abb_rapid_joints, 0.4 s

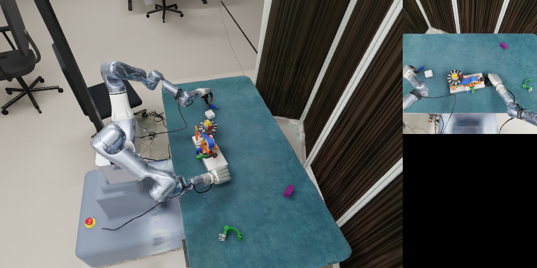R joints 41 -99 15 -66 -66 40 7, 433 -125 18, -15 83 -54, 98 18 0, 0, tips -16 102 94, -38 109 128, -34 77 77, -48 82 64, -65 80 58. L joints -47 -106 -55 -51 3 70 55, 518 405 40, 43 -26 -87, 51 86 -1, 32, tips -5 97 118, 12 121 147, 13 82 71, 32 78 72, 49 80 66. Camera 225 -829 1142, 12 65 -75, 98 -19 -1
T_ROB_R: MoveAbsJ [40.8,-99.0,15.0,-66.1,-66.4,40.0,6.6], vmax, fine, tool0;
T_ROB_R: g_MoveTo 0.1;
T_ROB_R: Set_thumb [-15.7,102.2,93.8];
T_ROB_R: Set_index [-37.6,109.0,127.7];
T_ROB_R: Set_middle [-34.3,77.5,77.2];
T_ROB_R: Set_ring [-47.5,81.6,64.4];
T_ROB_R: Set_little [-65.3,80.3,58.2];
T_ROB_L: MoveAbsJ [-47.4,-106.5,-54.6,-51.4,2.9,70.2,54.8], vmax, fine, tool0;
T_ROB_L: g_MoveTo 32.5;
T_ROB_L: Set_thumb [-4.6,97.3,117.9];
T_ROB_L: Set_index [12.0,121.3,146.6];
T_ROB_L: Set_middle [13.1,81.6,71.5];
T_ROB_L: Set_ring [32.4,78.4,72.2];
T_ROB_L: Set_little [49.3,80.3,65.6];

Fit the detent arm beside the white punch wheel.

T_ROB_R: MoveAbsJ [41.1,-99.2,15.0,-66.8,-66.3,40.0,6.3], vmax, fine, tool0;
T_ROB_R: g_MoveTo 0.0;
T_ROB_R: Set_thumb [-15.9,102.1,94.2];
T_ROB_R: Set_index [-37.4,108.4,127.4];
T_ROB_R: Set_middle [-34.2,77.5,77.0];
T_ROB_L: MoveAbsJ [-48.1,-107.5,-54.5,-48.5,3.1,68.8,54.3], vmax, fine, tool0;
T_ROB_L: g_MoveTo 38.6;
T_ROB_L: Set_thumb [-4.6,97.5,117.6];
